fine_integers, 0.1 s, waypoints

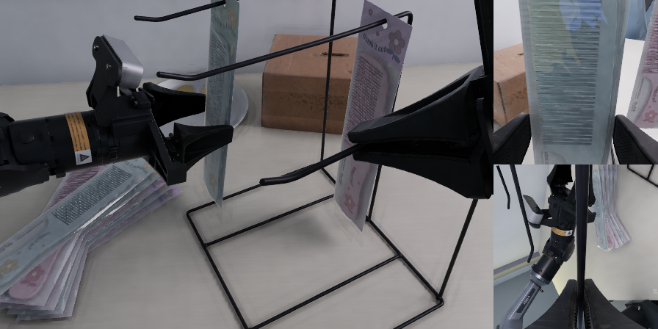R 197 -105 283, 43 78 -46, -43 -27 -86, 4. L 392 22 151, 47 -86 -20, -88 -48 0, 61. Camera 5 -34 450, 72 3 -69, 0 -100 -4
19662,-10485,28342,-19063,7565,-1610,416,39215,2234,15074,17433,-10408,14302,6062

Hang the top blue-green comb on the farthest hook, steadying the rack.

19563,-10475,28245,-19114,7601,-1572,0,40800,-1100,15490,16679,-10110,14649,5475
